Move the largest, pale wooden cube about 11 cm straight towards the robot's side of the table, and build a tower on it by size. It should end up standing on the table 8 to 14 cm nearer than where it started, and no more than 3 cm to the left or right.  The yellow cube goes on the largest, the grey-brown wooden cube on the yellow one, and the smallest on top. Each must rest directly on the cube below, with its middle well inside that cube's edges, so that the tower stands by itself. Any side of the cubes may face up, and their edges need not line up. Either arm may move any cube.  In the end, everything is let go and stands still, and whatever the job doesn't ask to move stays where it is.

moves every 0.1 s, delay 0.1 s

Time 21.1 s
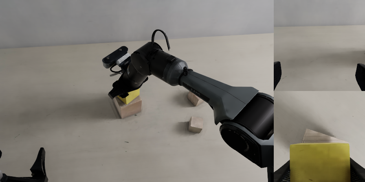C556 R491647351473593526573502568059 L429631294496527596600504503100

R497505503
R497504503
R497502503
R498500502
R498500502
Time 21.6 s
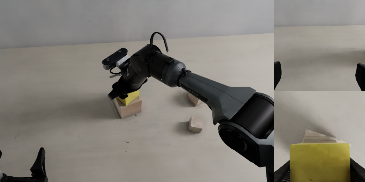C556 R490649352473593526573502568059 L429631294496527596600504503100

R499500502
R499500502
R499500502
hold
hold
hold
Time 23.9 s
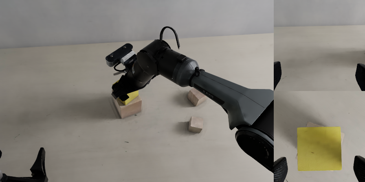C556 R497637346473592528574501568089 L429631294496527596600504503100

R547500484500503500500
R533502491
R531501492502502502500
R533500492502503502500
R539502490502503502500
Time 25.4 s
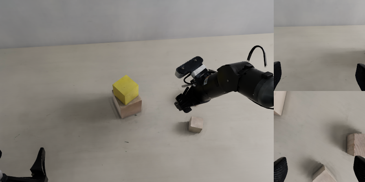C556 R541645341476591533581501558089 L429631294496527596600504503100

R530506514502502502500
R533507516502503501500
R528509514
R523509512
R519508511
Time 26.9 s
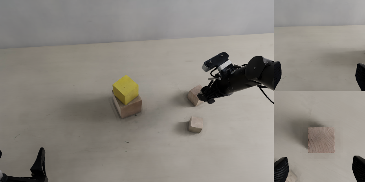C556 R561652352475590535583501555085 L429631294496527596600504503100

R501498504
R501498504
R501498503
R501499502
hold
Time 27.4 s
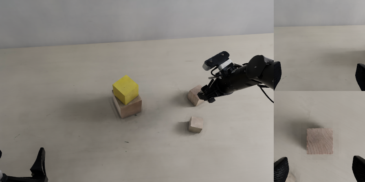C556 R561651353475590536584502555085 L429631294496527596600504503100

hold
hold
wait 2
R498509503
R496517506
R493527510
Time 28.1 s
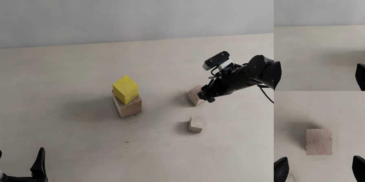C556 R561653353475590536584502555085 L429631294496527596600504503100

R491529511
R491526509
R491522508
R492518507
R492515506
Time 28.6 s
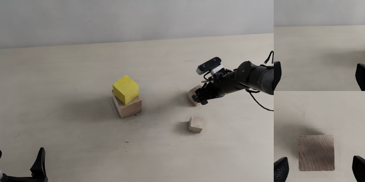C556 R559663357475590536584502554085 L429631294496527596600504503100

R493512506
R494509505
R495505503
R495505503
R495505503
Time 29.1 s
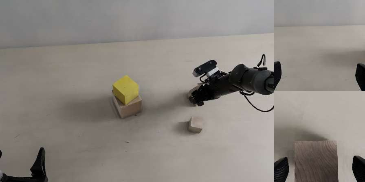C556 R558668359475590536584502554085 L429631294496527596600504503100

R494507504
R494507503
R495504502
R496501501
R497499501501500499490
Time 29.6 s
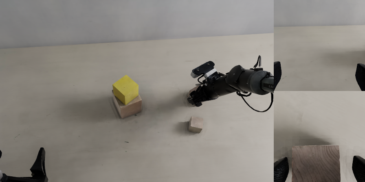C556 R557671360475590536584502554085 L429631294496527596600504503100

R497499500501500499490
R497499500501500500481
R497500499500499500481
R497500499500499500481
R498500498500499500481
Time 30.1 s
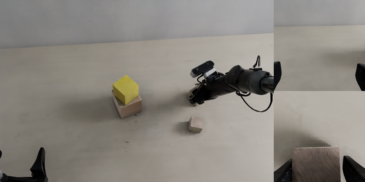C556 R557671360475590537584502553057 L429631294496527596600504503100

R499500499500499500481
R500500499500500500481
R500500499500500500490
R500500499500500500490
R500500499500500500490
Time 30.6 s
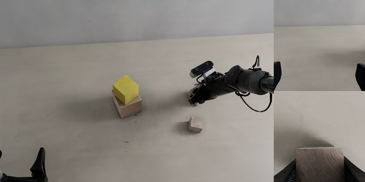C556 R556671360475590536584502554049 L429631294496527596600504503100

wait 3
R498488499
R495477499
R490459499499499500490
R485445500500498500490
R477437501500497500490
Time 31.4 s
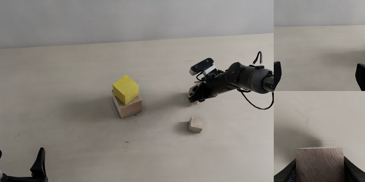C556 R554664359475590536584502555049 L429631294496527596600504503100

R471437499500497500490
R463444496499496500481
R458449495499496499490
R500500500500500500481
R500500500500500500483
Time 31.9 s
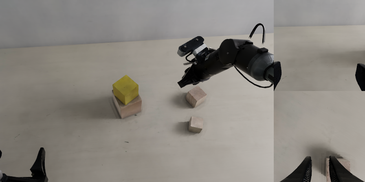C556 R541642359472589535580501560022 L429631294496527596600504503100

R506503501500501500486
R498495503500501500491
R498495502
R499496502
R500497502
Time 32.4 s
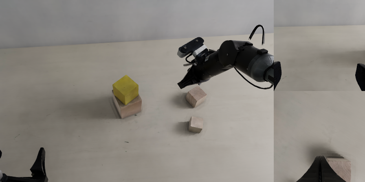C556 R541643359472589535580502560000 L429631294496527596600504503100

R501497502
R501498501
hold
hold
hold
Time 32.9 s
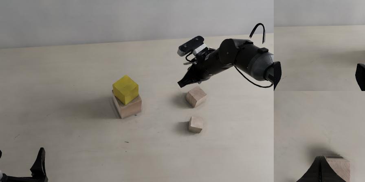C556 R542643359473590535580501559000 L429631294496527596600504503100

hold
R508505496501500500540
R517509492501501501540
R526512488502502501540
R530510489504503502540
R527507491505503502538
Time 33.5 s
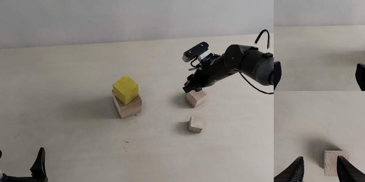C556 R547647356473590534581502559053 L429631294496527596600504503100

R519503495505503502523
R516502496504502501507
R514501497504502501500
R514501497503502501500
R512501497503502501500
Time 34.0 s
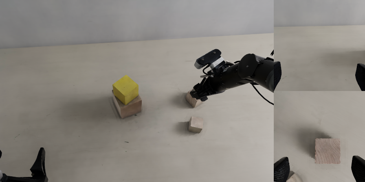C556 R554649353472589537582502557083 L429631294496527596600504503100

R511500498503502501500
R510500498503502501500
R510500498503502501500
R510500498503502500500
R508499499503501500500
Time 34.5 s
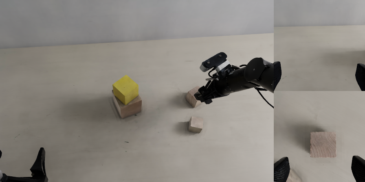C556 R558651351472588538583502556083 L429631294496527596600504503100

R506498500
R504497501
R503497501
R503497501
R503498501
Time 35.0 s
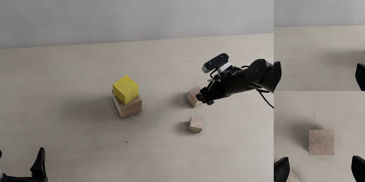C556 R559651351472588538583502556083 L429631294496527596600504503100

R502498501
hold
hold
hold
hold
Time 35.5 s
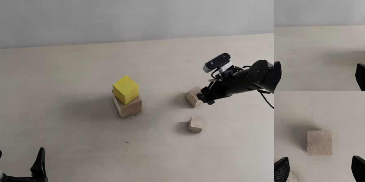C556 R559650351472587540583501556083 L429631294496527596600504503100

hold
R499509503
R497519505
R494530510
R492537511
R491533509498500500500
R491528508
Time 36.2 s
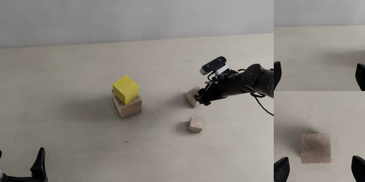C556 R558659355472587541584501554083 L429631294496527596600504503100

R491523507
R492520507
R492516507
R493513507
R494509505
